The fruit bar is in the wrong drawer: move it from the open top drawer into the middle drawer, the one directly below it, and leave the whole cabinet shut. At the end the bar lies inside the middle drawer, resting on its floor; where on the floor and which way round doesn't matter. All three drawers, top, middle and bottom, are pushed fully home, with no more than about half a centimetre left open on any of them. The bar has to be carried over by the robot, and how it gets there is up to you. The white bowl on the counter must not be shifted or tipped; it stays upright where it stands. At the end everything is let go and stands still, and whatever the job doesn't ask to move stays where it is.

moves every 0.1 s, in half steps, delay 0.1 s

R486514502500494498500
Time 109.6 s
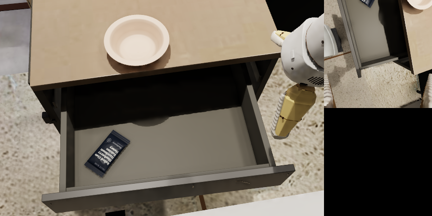C561 R548627330480595524491523403160e571588224

R471528502499490496500
R443554503497480494492
R423574506497472492492
R412586507495470491489
R408592506495468491493
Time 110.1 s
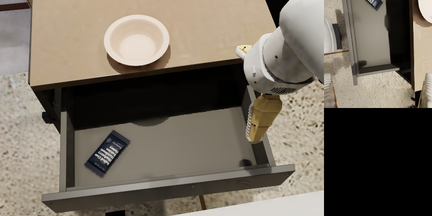C561 R536639331481596520507522403151e570589229

R408594506495466489490
R406592506495468489493
R404592506495468489490
R406594506493466489493
R406594506493466489490
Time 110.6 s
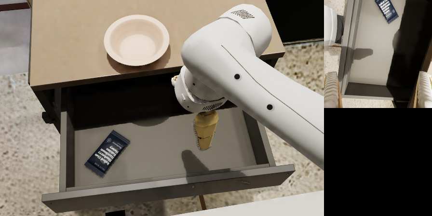C561 R512662334486598512536517408135e566590244

R406594506495466489493
R404592506495466489490
R404592506495468491492
R405594504495468491490
R407594504495466489493
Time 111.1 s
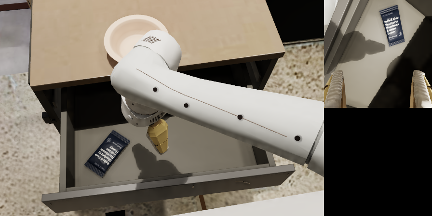C561 R488686337492600505563509423119e555595267

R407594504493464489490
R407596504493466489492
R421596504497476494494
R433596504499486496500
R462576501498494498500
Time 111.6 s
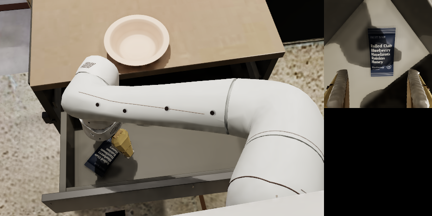C561 R467710339499600501581501441106e538604288

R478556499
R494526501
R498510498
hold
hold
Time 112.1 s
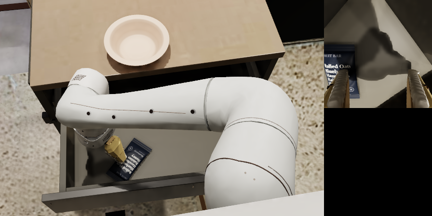C561 R462719339500600500582500443106e533608294

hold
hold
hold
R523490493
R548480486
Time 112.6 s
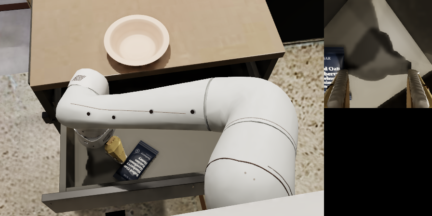C561 R463719338500600500582500443106e534608293

R584486476
R605498467500504500500
R590508473
R561516482
R528512489
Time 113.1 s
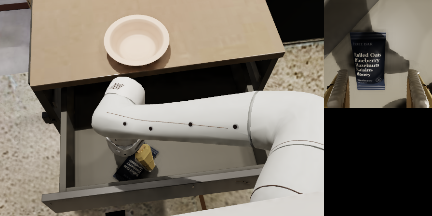C561 R482718333500600501581500442106e546603283

R510502497
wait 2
R498502500
R498506500
R500508500
R500510498
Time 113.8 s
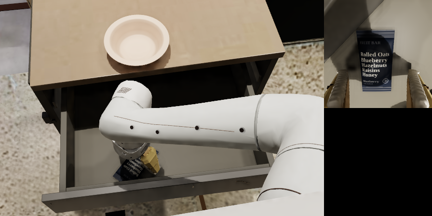C561 R485720332500600500581500442106e548603282

R500512498
R500510500
R500510500
R500510500
R502512498
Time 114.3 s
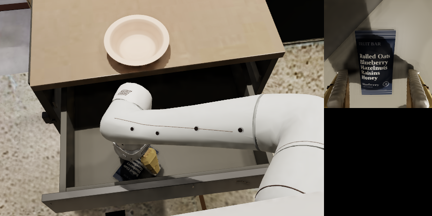C561 R485722332500600500581500442106e547604283

R500512500
R500508500
R500508500
R500500500
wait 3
R500498500500500500478
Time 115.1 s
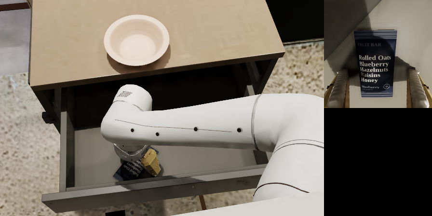C561 R485723332500600500581500442106e547604284

R500494500500500500478
R500496500500500500460
R500498500500500500460
R500500500500500500460
R500502500500500500460
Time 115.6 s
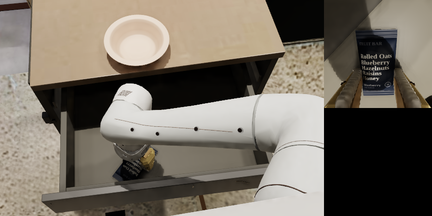C561 R485722332500600501581500442056e547604283

R500488500500500500460
R500474500500500500460
R498446502
R498428502
R498450504
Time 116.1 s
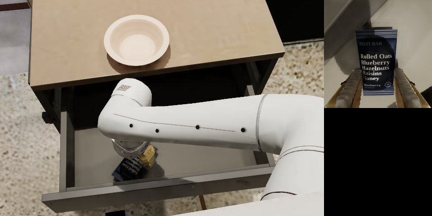C561 R485716332501600500582499442056e548602281

R499482504
R502496502
hold
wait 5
R514482502500508500490
R528466504500516500490
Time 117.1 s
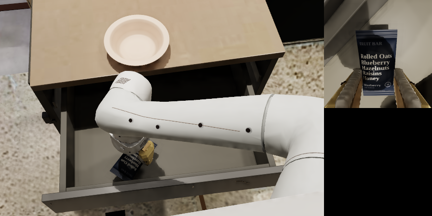C561 R485711332500600500581500441056e550600278

R549436510500528500490
R565416512500538500490
R574402518502544500490
R577400516502544500490
R577400516502544500490
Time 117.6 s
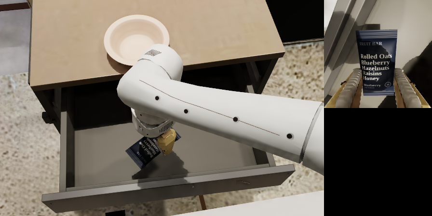C561 R500692334501600499559499419056e557596267

R577400516502544500490
R577402526502548502490
R576406536502550502490
R567430563502534500490
R556452584502518500490
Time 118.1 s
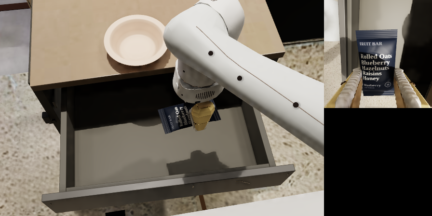C561 R521666340500600500521500402056e561594259

R541484606500508500490
R533500621
R526510628e444538606
R524510628e434544606
R521512622
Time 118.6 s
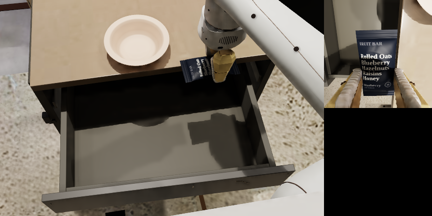C561 R532662369500600500516500401056e554601278

R522514616
R515528585
R507542555e463540550
R503542525e471510519
R501540510
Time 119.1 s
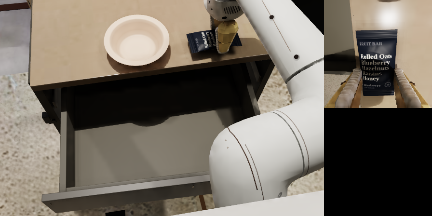C561 R536668390499600500516501401056e544614298

R498526502498498498535
R498510500500498500535
R498506500500500500528
R498504500500500500508e486496500
Re486496500
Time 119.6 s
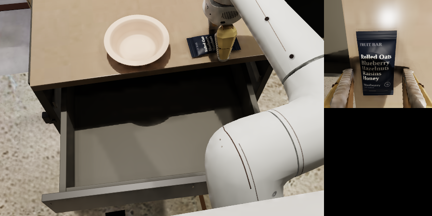C561 R536672391500600500516500401089e542614299

hold
hold
R500478498
R501456494
R499456474
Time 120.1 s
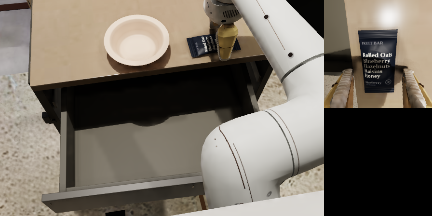C561 R536669390500600500516500401089e541612297

R500468452e497446447
R503482414e514418407
R506494386
R509500370
R507508370
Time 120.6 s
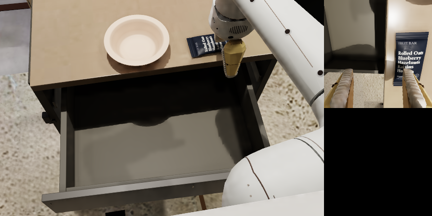C561 R538664371501600500515500401089e547598278

R509518370
R514526371
R518534373
R518540375
R518544375
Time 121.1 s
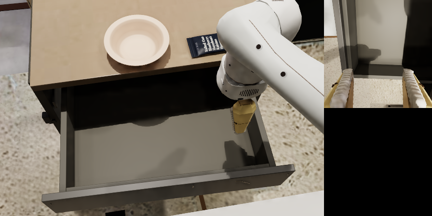C561 R540670341500600501516500401089e562589251

R518544375
R518544375
R518544375
R517546379
R517546385
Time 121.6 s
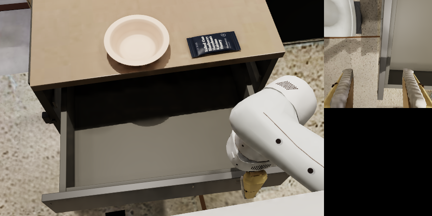C561 R544682306500600501517501401089e573589222

R514560419
R511574449
R505594476
R503606494
R500582512
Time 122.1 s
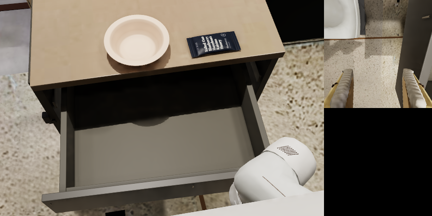C561 R546701292500600502516502401089e575590213

R499552522
R495526538
R494512546502502500500
R484506579516502504500
R477508598521500507500
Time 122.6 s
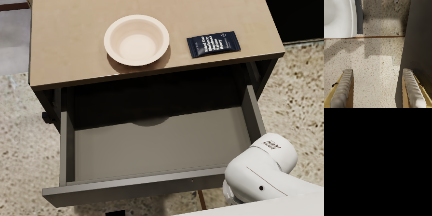C561 R545711301501600503516503401089e570589228

R475510614523500507500
R473510618525502507500
R473510619525500507500
R475510616525500507500
R477512616525502507500
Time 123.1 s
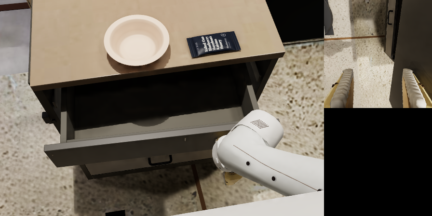C561 R541713327498597523516523404089e566588241

R477512616523500507500
R477510614524500505500
R478510612524500505500
R483508585518500504500
R489506557512500504500
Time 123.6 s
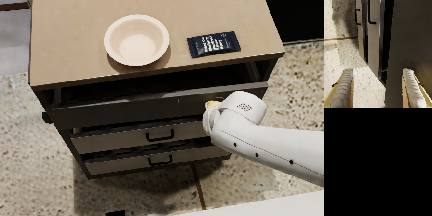C561 R535716359493588546515547413089e558591259

R499506526
R503504506
R504502501
R504502501
R504502501
R504502501
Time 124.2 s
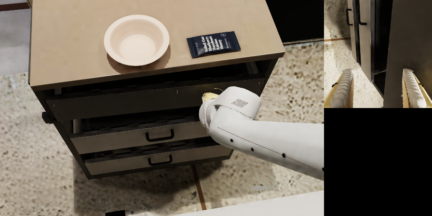C561 R534716364492586550515550415089e555592264

hold
hold
R500502502
R499500506
R499500510
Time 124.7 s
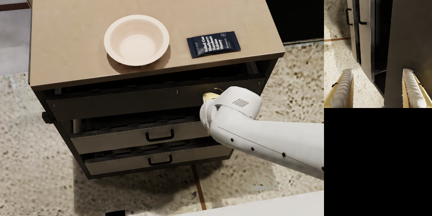C561 R534717364492587549514550415089e555592264

R498498512
R498498512
R496498512
R496496514
R494492517
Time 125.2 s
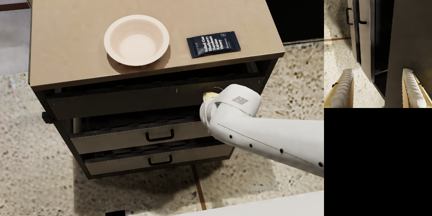C561 R534718365493587549514549414089e554593266

R500500500500500500500
R500500500
hold
hold
hold
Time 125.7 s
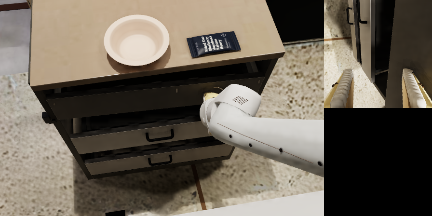C561 R535718365493587548514549414089e554593267

R500518486
R502536472
R502568472
R498592484
R500612502
R500620518
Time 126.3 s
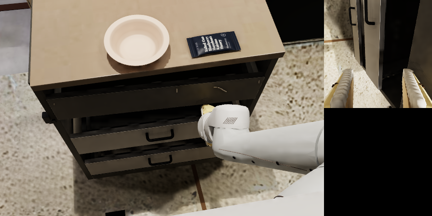C561 R534733363492586550515550415089e552597274

R497604538
R496584550
R494566566
R491558571
R492558563
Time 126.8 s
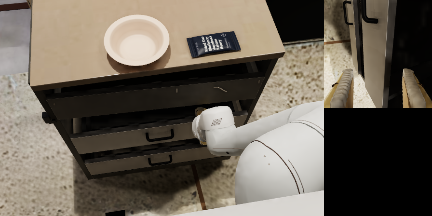C561 R532755375492587549514549414089e551614295

R491562551
R498562532
R502562516
R508544487
R509524465
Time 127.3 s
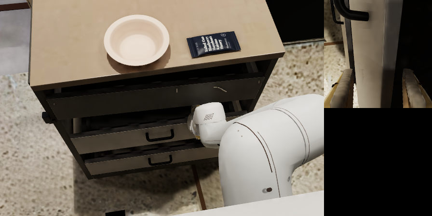C561 R530769384492587549515549414089e549626306

R513508447494502499500
R512500439492502499500
R517500411482500496500
R520498390474500497500
R523496386472498494500
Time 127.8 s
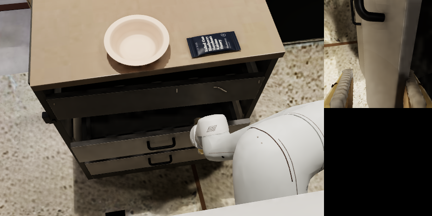C561 R533770369493591541514542410091e552623302

R524494388472498494500
R524494388473500492500
R524492388473500492500
R524492392474498495500e476470479
R524492394475498493500e511478473
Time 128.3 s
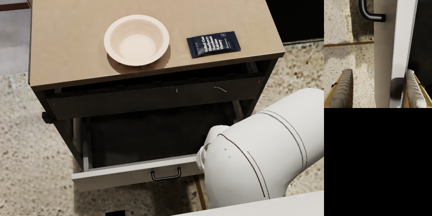C561 R537768341497598518516518403091e540612297

R518494422480500495500
R515496445488502498500
R507498477
R503500492
hold
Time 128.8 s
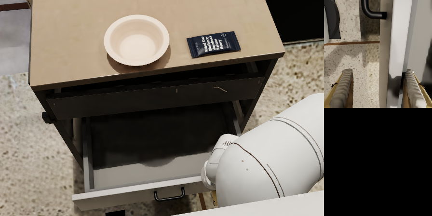C561 R540767326499600506516506401090e544608292

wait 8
R502476500
R502452502
R498414514
R493388523
R493374537504498502500
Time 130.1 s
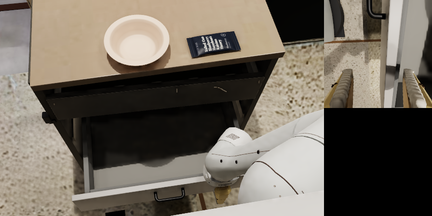C561 R541754326500600504516504401090e550602283

R493372541
R494370546502500502500
R496370548
R498372550502500500500
R496372550
